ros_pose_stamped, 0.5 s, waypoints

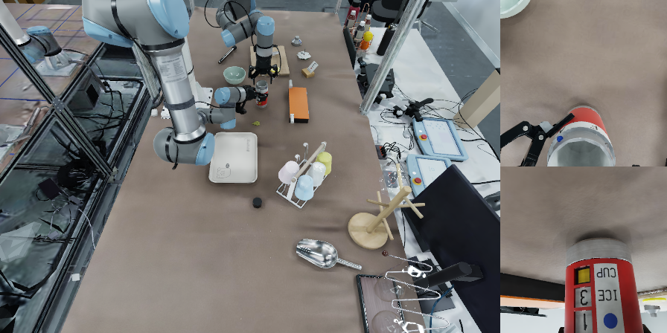R 415 14 87, 62 66 -42, -73 68 0, 68. L 414 8 148, 0 0 -100, 99 13 0, 87. Camera 413 -1138 1000, -3 58 -81, 100 6 0
right_pose: {position: {x: 0.4154, y: 0.0139, z: 0.0869}, orientation: {x: -0.337, y: 0.774, z: 0.212, w: 0.493}}
right_gripper: {position: 0.0681}
left_pose: {position: {x: 0.4135, y: 0.0085, z: 0.1483}, orientation: {x: -0.658, y: -0.753, z: 0.000, w: 0.001}}
left_gripper: {position: 0.0867}

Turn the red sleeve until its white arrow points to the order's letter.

right_pose: {position: {x: 0.4154, y: 0.0140, z: 0.0871}, orientation: {x: -0.337, y: 0.774, z: 0.212, w: 0.492}}
right_gripper: {position: 0.0283}
left_pose: {position: {x: 0.4117, y: 0.0094, z: 0.1431}, orientation: {x: -0.659, y: -0.752, z: -0.001, w: 0.002}}
left_gripper: {position: 0.0871}
